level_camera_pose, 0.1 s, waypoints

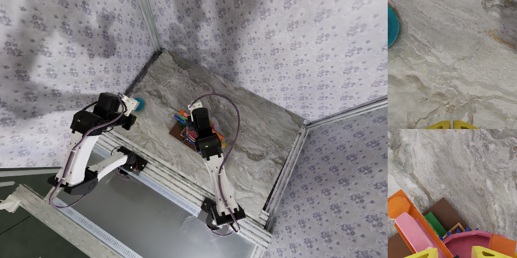R 2 674 222, -22 71 67, 96 2 28, 18. L -296 689 215, 19 92 34, 88 -1 -48, 0. Camera 942, 0 97 23, 100 0 0
R500668305478571567596502528018 L426672304519592534588499452000

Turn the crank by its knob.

R504668308480571567596500528016 L426672304518592534588500452000
